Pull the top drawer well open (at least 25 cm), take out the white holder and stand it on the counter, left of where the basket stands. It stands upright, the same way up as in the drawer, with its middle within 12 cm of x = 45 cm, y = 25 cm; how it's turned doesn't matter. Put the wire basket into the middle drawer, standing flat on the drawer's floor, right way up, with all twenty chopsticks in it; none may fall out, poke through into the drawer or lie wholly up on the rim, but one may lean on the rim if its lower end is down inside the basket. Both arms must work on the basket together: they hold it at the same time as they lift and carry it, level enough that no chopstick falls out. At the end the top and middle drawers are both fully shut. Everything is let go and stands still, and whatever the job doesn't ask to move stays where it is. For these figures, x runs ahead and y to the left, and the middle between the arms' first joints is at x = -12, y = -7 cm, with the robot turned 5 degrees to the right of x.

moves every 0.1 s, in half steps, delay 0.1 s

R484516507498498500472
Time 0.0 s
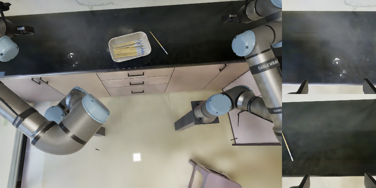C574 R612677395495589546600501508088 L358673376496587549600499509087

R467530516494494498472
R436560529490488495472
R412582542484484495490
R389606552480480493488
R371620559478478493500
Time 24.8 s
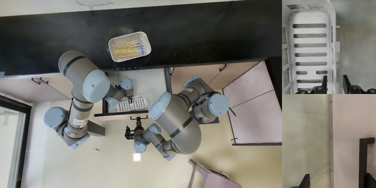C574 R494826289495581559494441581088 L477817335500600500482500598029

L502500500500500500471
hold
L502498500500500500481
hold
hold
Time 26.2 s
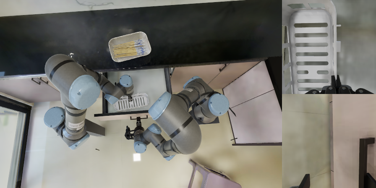C574 R494826289495581559494441581088 L477802336500600500482500598003

L498300502
L498304500
L496308500
L496326500
L496340500
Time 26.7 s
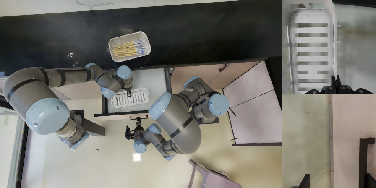C574 R494826289495581559494441581088 L477776336500600500482500598003

L498364500
L498382500
L498408500
L498428500
L498452500
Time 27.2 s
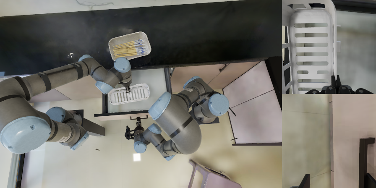C574 R494826289495581559494441581088 L477757336500600500482500598003

L498470500
L498482500
L500490500
L500494502
hold
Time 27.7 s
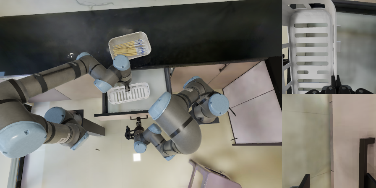C574 R494826289495581559494441581088 L477752336500600500482500598003

hold
hold
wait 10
R500498506 L479498513500508500497
R499498510 L461496528500518500497
R499498516 L425492556500534500497
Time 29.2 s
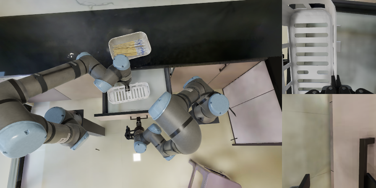C574 R494826289495581559494441581088 L476752336500600500483500598003

R499498520 L398488579500548500497
R499498522 L369484599500560500497
R497498522 L350484614500568500497
R496498532 L339482626500574500497
R496498540 L333484634500578500497
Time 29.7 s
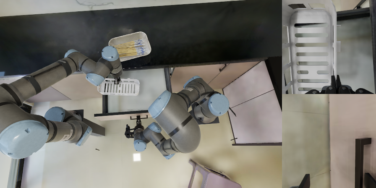C574 R494826292496581559494441581088 L461750348500600500508500600003

R495498560 L334486642500580500497
R494498574 L338488648500582500497
R493498598 L346490656500582500497
R492498618 L351492665500582498497
R493500642 L361496671500582498497
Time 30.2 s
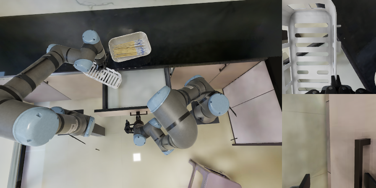C574 R493825301495581558494442581087 L437749370500600500547501588003

R492500660 L369498677500582498497
R491500672 L376502684500582500497
R491500678 L384504690502582500497
R493500682 L390506689502580500497
R493502684 L394508687502578500497
